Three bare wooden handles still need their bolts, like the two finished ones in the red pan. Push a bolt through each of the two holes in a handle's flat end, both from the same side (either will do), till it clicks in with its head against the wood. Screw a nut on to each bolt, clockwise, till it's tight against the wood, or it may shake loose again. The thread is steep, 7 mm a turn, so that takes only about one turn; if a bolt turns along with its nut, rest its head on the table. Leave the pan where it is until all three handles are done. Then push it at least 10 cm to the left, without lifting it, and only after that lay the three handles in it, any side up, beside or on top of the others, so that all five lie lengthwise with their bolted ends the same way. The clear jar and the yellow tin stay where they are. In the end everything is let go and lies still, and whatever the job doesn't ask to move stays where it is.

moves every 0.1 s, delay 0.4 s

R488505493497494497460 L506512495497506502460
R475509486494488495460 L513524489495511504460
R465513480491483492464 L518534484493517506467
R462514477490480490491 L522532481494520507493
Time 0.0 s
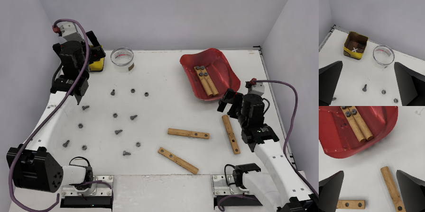C561 R573704365502548588596522485092 L427660403479518596595479525093

R465513477490481489495 L523525482496522508500
R467512478491481488500 L524523482496523508500
R467510479491481488500 L525523483497523508500
R466506481492481489500 L525524484497523508500
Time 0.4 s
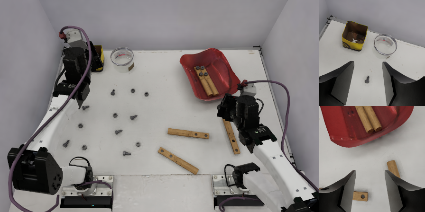C561 R563708360491555583598518499046 L430673399488527596597485516049

R466502483494482489500 L524526483496523508500
R465501484494482490500 L525525483497523508500
R464502483494481490500 L525525483497524507500
R464503484494481490500 L525526482496524507500
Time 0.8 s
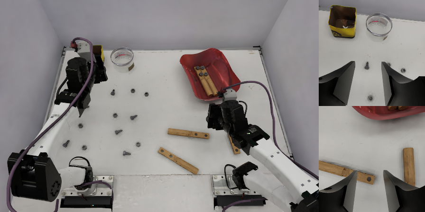C561 R551715352480567572598509519046 L437684393505535593600491498049

R463503484494481491500 L525526482496524507500
R463503483494481491500 L525528482496524507500
R462503483493481491500 L526533480495524508500
R460503482493480492500 L527537480493524508500
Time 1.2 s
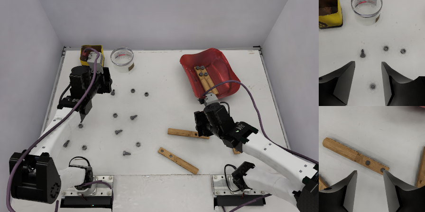C561 R540719345473575560592503539046 L442695388521544588598496479049

R458504481492479492500 L526539480493524508500
R458505479491478493500 L525540480492524508500
R458505478491478493500 L524540478492524507500
R458505478491478493500 L525539478492525507500
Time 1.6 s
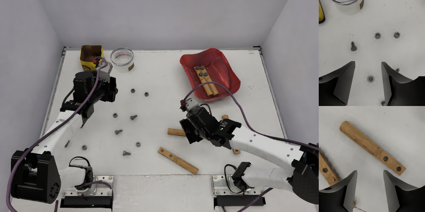C561 R529723339471583547583498556046 L448704383534550579592500460048

R458506477491478493500 L525539477492525507500
R460506477491478493500 L524537478492524507500
R471503482493483495500 L518528482494519505500
R481505488495488496500 L516524484495517504500
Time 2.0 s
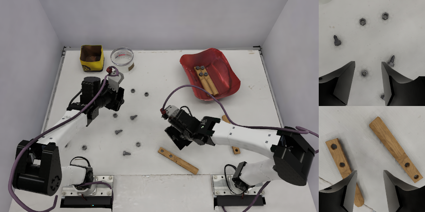C561 R517727333470590532569498572046 L455716377545560566582502443048

R489506492497492498500 L513521485496515503500
R491507494498494499500 L514521485496514503500
R490506495499495500500 L513520485495513502500
R489502497500496501500 L510517488497510501500
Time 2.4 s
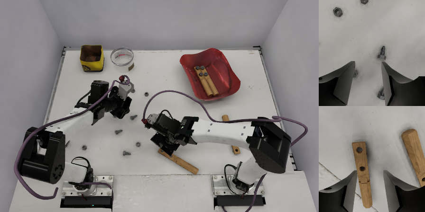C561 R507731327472594519556500583046 L460726373551567553571502429048

R490500498500496501500 L508514491498508500500
R491498499500497501500 L506512493498506500500
R492497499500497502500 L507510496500506499500
R492496500501497502500 L508508498501506498500
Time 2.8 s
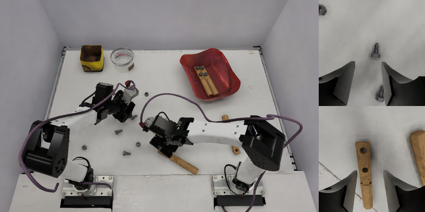C561 R507734326474595517554500584046 L463731370554571546564502423048

R491496500501497502500 L508508498501505498500
R492496500501497502500 L508506499501505498500
R493496500 L508503499501505498500
R495497501 L507500500501504498500
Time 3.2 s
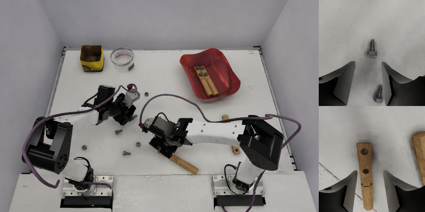C561 R507735326474595516554500584046 L463736368554573543562501421048

R497498501 L506499499501504498500
L506499499501504498500
L506499499501504498500
L506499499501503498500
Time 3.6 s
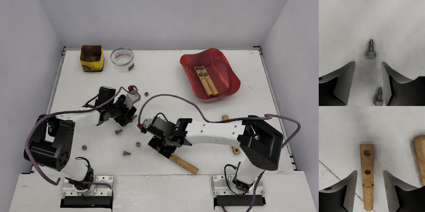C561 R505734326472595516552500586046 L463737368554573542561501421048

L504500499
L502500499
hold
hold
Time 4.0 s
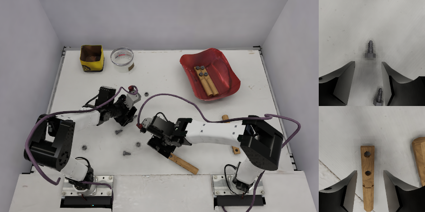C561 R505734326472594517551500586046 L464737368556572542559500420048

hold
L501503501
L502505502500501500500
L502505503
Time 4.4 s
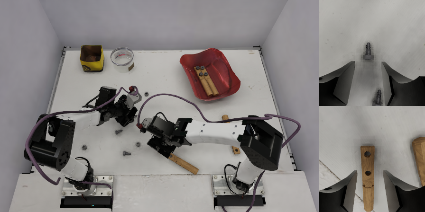C561 R505734326472594517551500586046 L465737368557571541558500419048

L502506502
L502505502
L501504502
L501505500
L500506500
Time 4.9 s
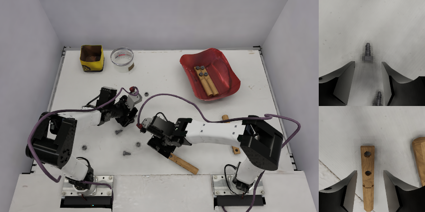C561 R505734326472594517551500586046 L465739368557572540558500418048

L500505500
L500506500
L500506500
L500505501
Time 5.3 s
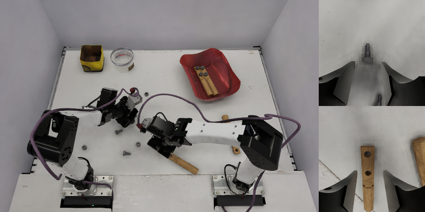C561 R505734326472594517551500586046 L465741368557572540558500418048

L500504501
L500502502
L500501502
L500502502
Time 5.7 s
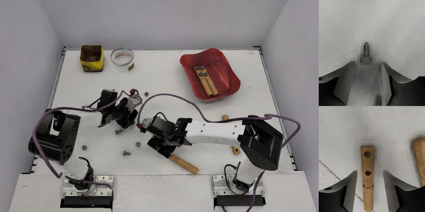C561 R505734326472594517551500586046 L465743367557572540558500418048

L500503501
L500503501
L500504500
L499505500
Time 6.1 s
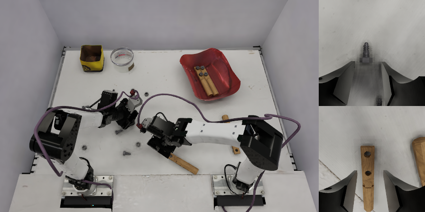C561 R505734326472594517551500586046 L465744368557571540558500418048

L498507499
L500500500500500500500
L500500500
hold
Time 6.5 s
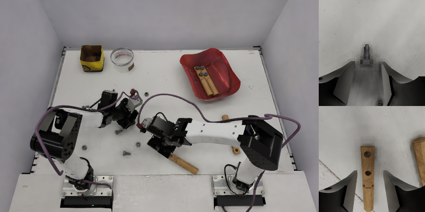C561 R505734326472594517551500586046 L466744368558570541557501418048

hold
hold
hold
hold
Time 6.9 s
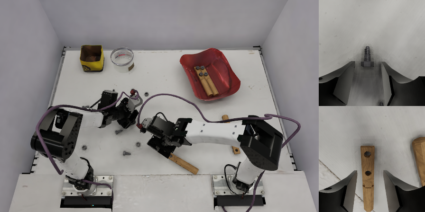C561 R505734326472594517551500586046 L466744369559570541557501418048

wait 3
R499505498 L499499499498499501500
R498509496 L498498499497499502500
R498513496500501500500 L498498499497499502500
R498516497 L498498499498499502500
R500513499 L498497501
R503515499 L498497502
R504514499 L498497502
R504515499 L498497502
R504516499 L498497502
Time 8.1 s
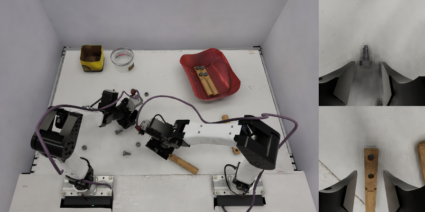C561 R503736325471594516550501586046 L466744368558571540557499418048

R504516499 L499497502
R504516499 L500497503
R504513499 L501497503
R504509499 L501497504
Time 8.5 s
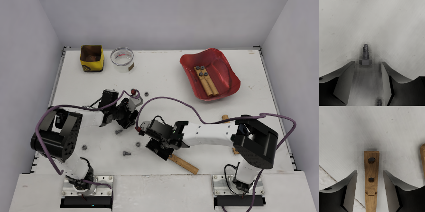C561 R503739325471594516551501586046 L465744368557572539557499418048

R504507499 L501497504
R505506499 L501497504
R505506499 L502497503
R506506498 L502497503
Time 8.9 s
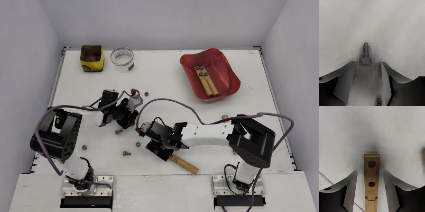C561 R503741325471594516551501586046 L465744368556573539557499418048

R505505499 L502497503
R503503500 L501498503
L501498503
L501498503
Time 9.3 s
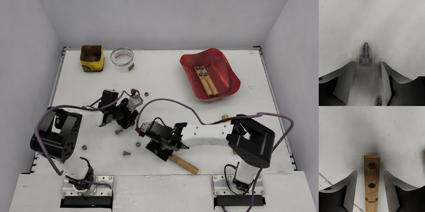C561 R503742325471594516551501586046 L465744368556573539557499418048

L501499502
hold
hold
hold
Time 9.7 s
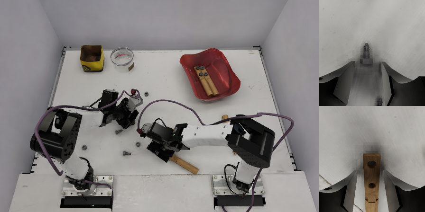C561 R504743325471595516552501586046 L465744368557572540557500418048

hold
hold
R501500500500500499460 L500500499499500500460
R501500500500500499460 L500500499500500500460
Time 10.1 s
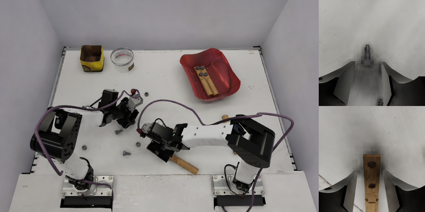C561 R504743325471594516552501585046 L466743368557572540557500418048

R501500500500500499466 L500500499500500500464
R501500500500500499474 L500500499500500500480
R501500500500500499474 L500500500500500500480
R501500500500500499474 L500500500500500500480
hold
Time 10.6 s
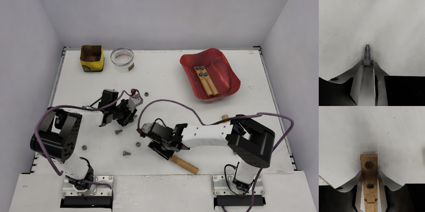C561 R504743325472594517552501585026 L466743368557572540557500418021

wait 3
R500485500
R500470501
R496464503496503506490
R490461505494506514490
R488464506491509521490
R488469506488512524490
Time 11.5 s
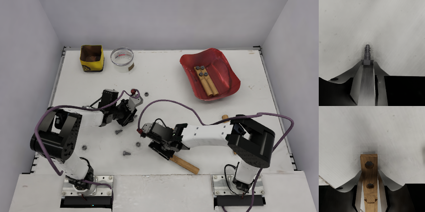C561 R506742324475596516552499585026 L466743368557572540557500418021

R487474503486512526490
R486479500484512527490
R483479500484512528490
R480476502485512530490
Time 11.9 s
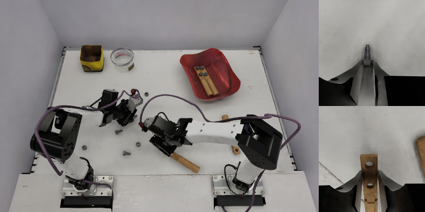C561 R505734327467593514558509581026 L466743368557572540557500418021

R478473503486512531490 L501487497
R477471503486511532490 L501474495
R477469504487511533490 L504468484501505495490
R477467505487511533490 L507469474502509492490
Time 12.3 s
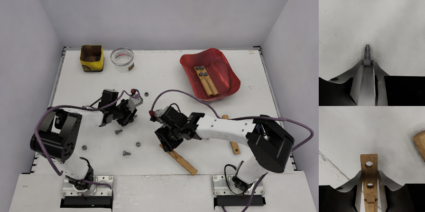C561 R505732328453588507567530568026 L466743368557572540557500418021

R478466505488511533490 L508479460500514489490
R477463506488511534490 L509490449498517489490
R478462507489511534490 L508495444497518489490
R479461508489511534490 L508494446498518488490
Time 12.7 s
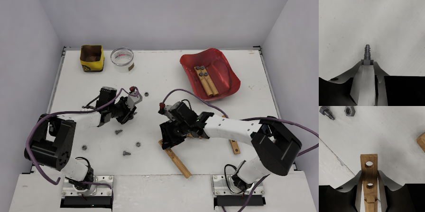C561 R504731329437577504568553551026 L467732369561566544556504417021

R479458509490511534490 L509491448499518487490
R480457509491511534490 L509491448499519487490
R481457509492510534490 L509492449499519488490
R484460508493509531490 L508495452498517489490
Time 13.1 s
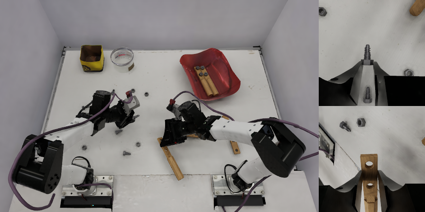C561 R501729331423563506562572531026 L470725357574556538544502410021

R487464507494507527490 L506499458496515491490
R489464507495506525490 L508503464495512493490
R490464506497505524490 L509505470494510495490
R492467505498505523490 L509508474494508497490
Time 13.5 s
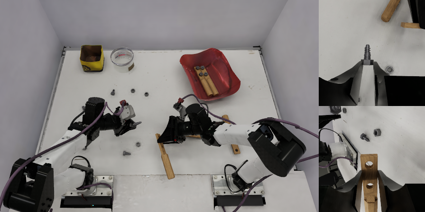C561 R498724333412546513547587513026 L473717346585543529530505405021

R494470503499503520490 L509507478494506498490
R496472502501501516490 L508509483493504499490
R496473502504500513490 L508510487493503499490
R498475501505499510490 L508511491493502500490
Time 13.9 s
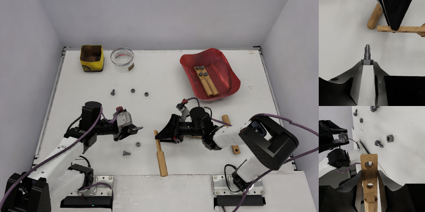C561 R496721335408534518535594501026 L475714340590537522522506403021

R499480500505498508490 L509511493494501500490
R500484499505498507490 L509512495494500501490
R500485498505498506490 L505512497495499502490
R500487498504498505490 L501514498495498502490
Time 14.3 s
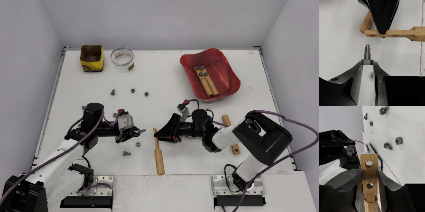C561 R494718336406527520527596498026 L478712337592535519518505402021

R500490499503498504490 L498514498495498502490
R500492500503499503490 L498514498495498502490
R500495500 L498515497495499502490
R500498500 L498515497495499503490
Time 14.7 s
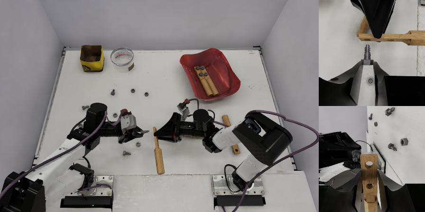C561 R494716335405523520524597499026 L481712337592534517517503401021

L498514497495499503490
L498509498497499502490
L499505498
L500503498
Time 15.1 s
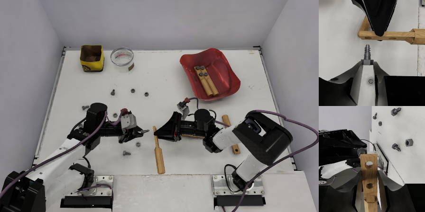C561 R494714335404520519521598502026 L481713337592535517517502402021

hold
hold
hold
hold
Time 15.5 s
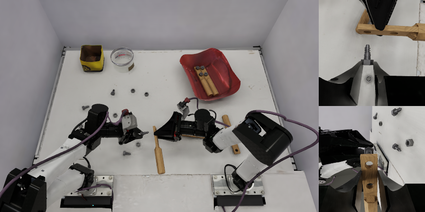C561 R494714335404520519520598502026 L480715336591537517519500402021

L499499501
L499499502
L503498503
L507497502
L510495503
L511491505
L510490508503499498490
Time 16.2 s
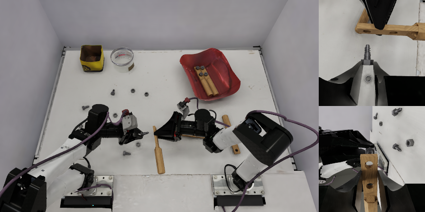C561 R494714335404520519520598502026 L480716336591537517518499402021

L510488509503499498490
L511487510504499498490
L511486510504499498490
L509485510504499498490
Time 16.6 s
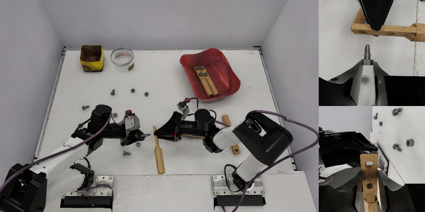C561 R494714335404520519520598502026 L483717335591539514517496402021

L506484511505499497490
L505483512505499497490
L505484511505499497490
L505484510505499497490
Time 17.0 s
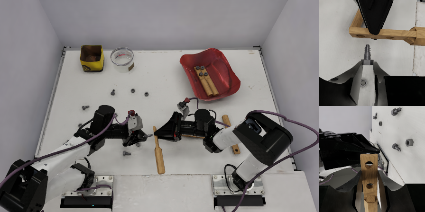C561 R494714335404520519521598502026 L484718334591540514517495402021

L504486509505499498490
L502491506503500499490
L501496502
hold
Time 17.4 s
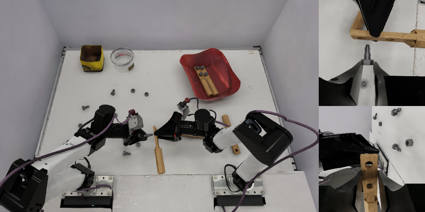C561 R494714336404520520521598502026 L485716336591538515518497402021

hold
L499502499
L499502499
L499502499
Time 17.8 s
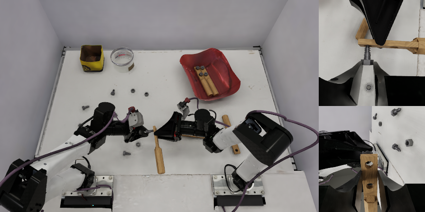C561 R494714336404520520521598502026 L486714338591537517518499402021

L499502498
L500502498
L500502498
L499502499
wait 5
L503500500
L505499500
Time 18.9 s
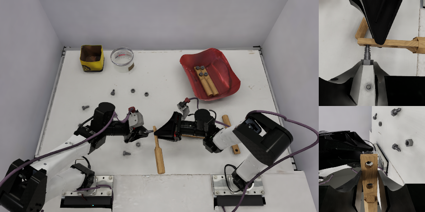C561 R494714336404520520521598502026 L486714338591537517518499402021

L507498501
L508496503
L507495505
R499498500 L506494505502499498490
R499498500 L504494504502499498490
R499498501 L503494503
